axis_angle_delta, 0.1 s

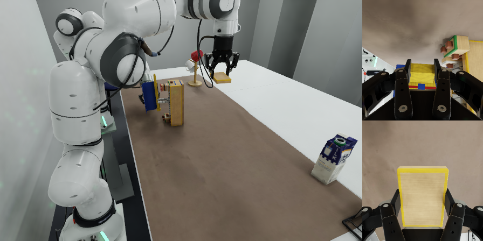R 562 -198 368, 0 0 -100, 99 -16 0, 64. L 326 182 74, 1 -79 -61, 100 1 -1, 39. Camera 146 -903 647, 28 80 -53, 95 -33 0

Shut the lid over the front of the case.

right position: 0.0 0.0 0.0; gripper: 2.4
left position: 1.2 0.0 -0.7; rotation: -0.87 0.50 -0.01 4.6; gripper: 0.0
